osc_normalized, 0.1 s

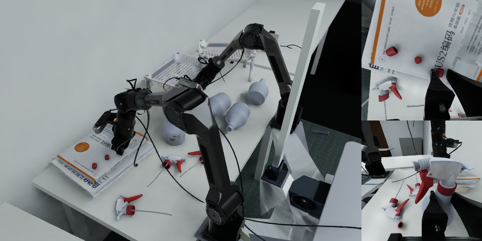R 342 -1 121, 6 96 -28, 100 -6 1, 35. L 415 225 90, 24 6 -97, 22 -98 0, 28. Camera -174 795 834, 41 -67 -62, -85 -52 0

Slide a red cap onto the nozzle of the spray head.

[0.000, 0.000, 0.000, 0.000, 0.000, 0.000, 1.00, 0.000, 0.000, 0.000, 0.000, 0.000, 0.000, 0.44]
